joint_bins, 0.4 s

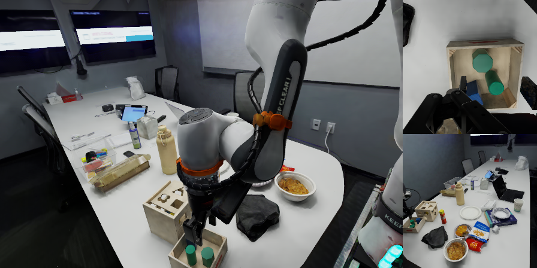R joints -11 22 43 -145 -42 158 53, 342 285 141, 0 2 -100, -27 96 2, 68. Camera 42 499 615, 71 -56 -43, -65 -76 -10

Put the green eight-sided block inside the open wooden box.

127 126 132 131 134 124 124 254
